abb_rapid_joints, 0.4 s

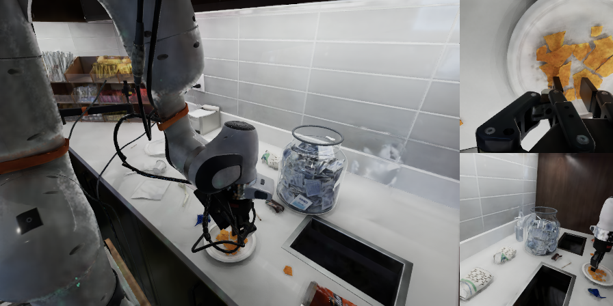R joints -1 3 -3 -162 2 166 6, 362 -34 25, 0 0 -100, 23 97 0, 27. Camera 26 -349 550, 61 63 -48, 72 -70 -1
MoveAbsJ [-1.4,2.6,-3.4,-162.3,2.1,165.9,6.1], vmax, fine, tool0;
g_MoveTo 26.7;

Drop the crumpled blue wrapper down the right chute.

MoveAbsJ [-0.9,0.3,-3.7,-162.9,1.3,164.2,7.1], vmax, fine, tool0;
g_MoveTo 26.3;
